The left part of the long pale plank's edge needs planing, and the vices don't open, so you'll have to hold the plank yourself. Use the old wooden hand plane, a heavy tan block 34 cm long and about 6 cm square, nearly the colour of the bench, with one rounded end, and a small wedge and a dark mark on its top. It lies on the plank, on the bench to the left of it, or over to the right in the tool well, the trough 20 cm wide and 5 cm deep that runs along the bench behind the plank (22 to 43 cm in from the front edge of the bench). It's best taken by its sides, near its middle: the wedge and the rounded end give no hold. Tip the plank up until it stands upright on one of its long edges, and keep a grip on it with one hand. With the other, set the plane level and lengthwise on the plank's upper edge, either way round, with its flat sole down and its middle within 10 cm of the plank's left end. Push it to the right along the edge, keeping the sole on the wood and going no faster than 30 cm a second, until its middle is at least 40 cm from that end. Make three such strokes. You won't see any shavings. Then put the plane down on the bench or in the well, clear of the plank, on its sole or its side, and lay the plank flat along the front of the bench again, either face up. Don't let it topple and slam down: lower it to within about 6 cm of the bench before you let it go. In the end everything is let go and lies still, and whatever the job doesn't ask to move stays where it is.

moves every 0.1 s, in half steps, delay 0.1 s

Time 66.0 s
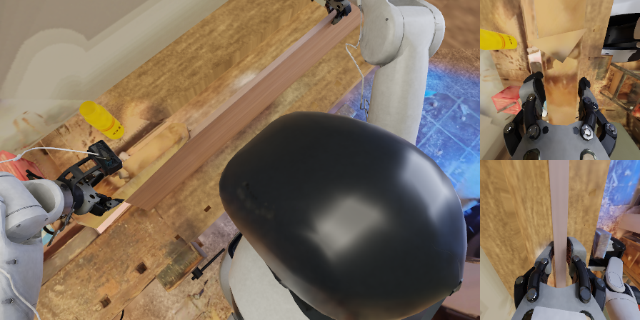C572 R577683433522595521570500428021e573606344 L420668283519594529570508429061e424610188

L537490534
L542490540
L544492541
L544494541
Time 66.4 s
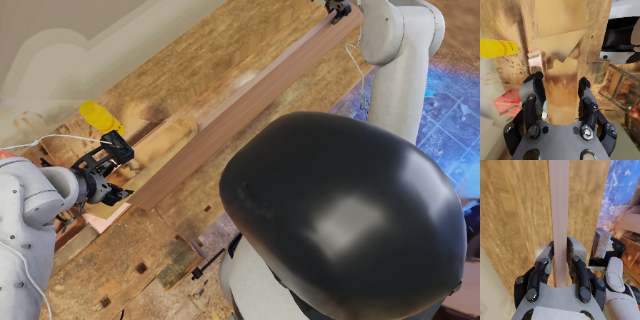C572 R577683433522595521570500428021e573606344 L427667289519594528570507429061e425608193

L544494541
L544494541
L541494541
L541492541
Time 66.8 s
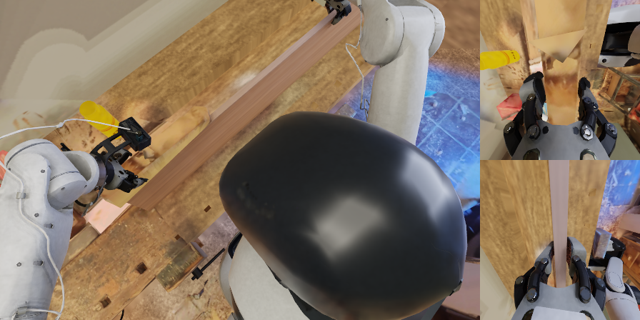C572 R577683433522595521570500428021e573606344 L434667297519594528570507429061e426605200

L542492543
L542492543
L541494541
L542494540
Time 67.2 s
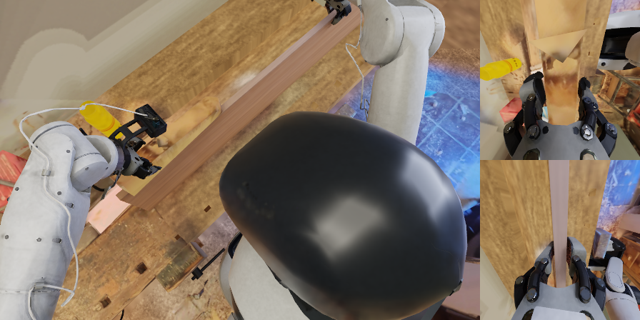C572 R577683433522595521570500428021e573606344 L442667304519594528570507429061e428603208

L542494540
L542492543
L542492543
L542492543
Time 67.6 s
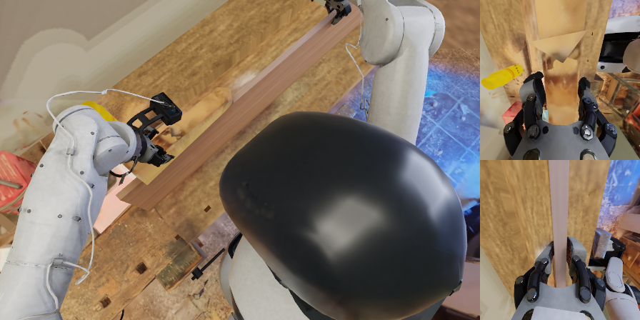C572 R577683433522595521570500428021e573606344 L450667311519594528570507429061e430602215

L541492541
L541492541e530480538
L542492543e532480538
L538492541
